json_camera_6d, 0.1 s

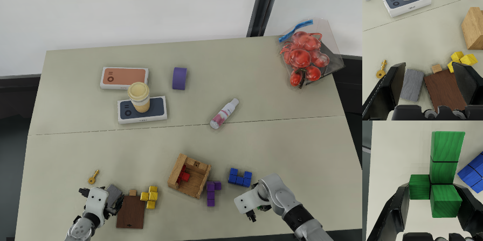R 243 251 981, 1 45 89, -42 -81 41, 48. L -203 215 933, 32 -46 83, 93 34 -17, 60. Camera 1058, -2 -43 -90
{"right": {"position": [0.243, 0.251, 0.981], "rotation": [-0.909, 0.375, -0.180, -0.416, -0.811, 0.412], "gripper": 0.048}, "left": {"position": [-0.203, 0.215, 0.933], "rotation": [0.201, -0.825, -0.529, 0.927, 0.335, -0.170], "gripper": 0.060}}

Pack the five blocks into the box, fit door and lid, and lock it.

{"right": {"position": [0.247, 0.256, 0.975], "rotation": [-0.974, 0.204, -0.102, -0.228, -0.874, 0.429], "gripper": 0.034}, "left": {"position": [-0.203, 0.215, 0.933], "rotation": [0.203, -0.825, -0.528, 0.926, 0.337, -0.170], "gripper": 0.060}}
